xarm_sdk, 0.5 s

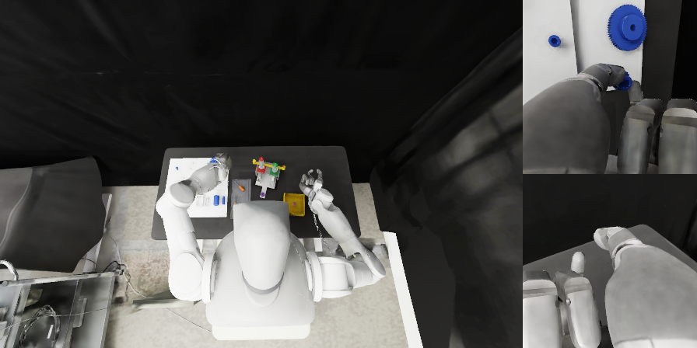R 494 -290 198, 96 -28 4, -24 -73 65, 25, tips -40 -79 197, -38 -109 196, -19 -77 100, 0 -79 94, 19 -84 81. L 598 241 80, 45 51 -73, 74 -67 -2, 11, tips -38 88 191, -38 107 193, -17 76 101, 2 78 95, 22 81 85. Camera 48 -4 1268, 37 0 -93, -1 -100 -1
right.set_servo_cartesian([494.4, -289.7, 198.3, 86.6, -49.7, 76.4])
right.set_gripper_position(223)
right.move_thumb(-40.0, -78.6, 197.1)
right.move_index(-37.6, -108.5, 195.6)
right.move_middle(-18.9, -76.7, 99.8)
right.move_ring(-0.3, -79.1, 93.8)
right.move_little(19.3, -84.2, 81.3)
left.set_servo_cartesian([598.0, 241.4, 79.6, -178.4, -42.9, 46.6])
left.set_gripper_position(101)
left.move_thumb(-38.5, 88.3, 191.5)
left.move_index(-38.1, 106.9, 193.3)
left.move_middle(-16.5, 76.2, 101.3)
left.move_ring(1.9, 78.1, 94.8)
left.move_little(21.6, 80.9, 84.9)

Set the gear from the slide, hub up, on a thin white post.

right.set_servo_cartesian([494.4, -289.7, 198.4, 86.8, -49.8, 76.3])
right.set_gripper_position(239)
right.move_index(-37.4, -107.9, 195.4)
right.move_ring(-0.2, -79.0, 93.9)
left.set_servo_cartesian([589.9, 443.3, 58.0, -179.4, -54.0, 61.0])
left.set_gripper_position(0)
left.move_thumb(-38.5, 88.2, 191.6)
